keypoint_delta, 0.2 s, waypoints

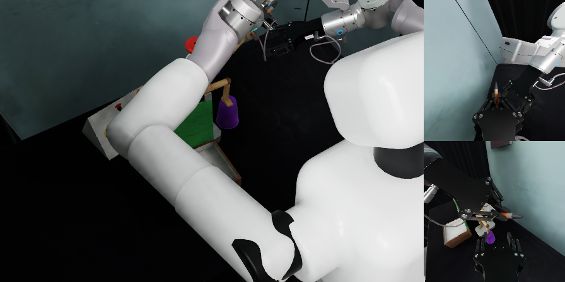R 149 869 997, -89 45 6, 10 6 99, 59. L 133 794 1013, 31 56 77, 72 40 -57, 9. Camera 1118, 1 79 62, 100 -1 0

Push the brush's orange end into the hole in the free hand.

R500500500500500500500500500 L492506494494496507507503496
